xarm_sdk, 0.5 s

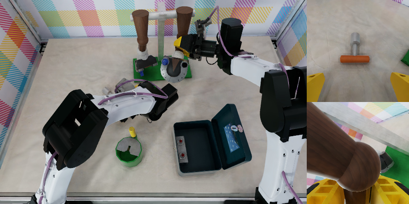R 530 -78 176, 31 94 -14, 38 -26 -89, 29. L 376 122 53, 56 63 -54, 77 -64 5, 94. Camera 1 -3 701, 49 2 -87, 0 -100 -2
right.set_servo_cartesian([530.5, -78.4, 175.8, -99.0, -25.8, -14.3])
right.set_gripper_position(260)
left.set_servo_cartesian([376.3, 121.8, 53.4, 175.1, -57.3, 54.4])
left.set_gripper_position(847)

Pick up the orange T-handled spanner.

right.set_servo_cartesian([530.5, -78.4, 175.8, -99.0, -25.9, -14.3])
right.set_gripper_position(0)
left.set_servo_cartesian([376.7, 135.8, 42.7, 181.6, -59.7, 48.6])
left.set_gripper_position(850)
